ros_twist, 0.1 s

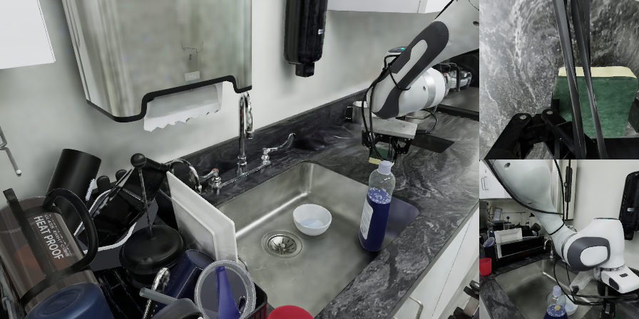R 554 -407 191, 5 -17 -98, 96 29 -1, 67. Camera 167 522 668, 67 -57 -47, -66 -75 -2

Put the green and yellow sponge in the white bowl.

twist: {linear: {x: 0.000, y: 0.000, z: 0.000}, angular: {x: 0.00, y: 0.00, z: 0.00}}
gripper: {position: 0.027}
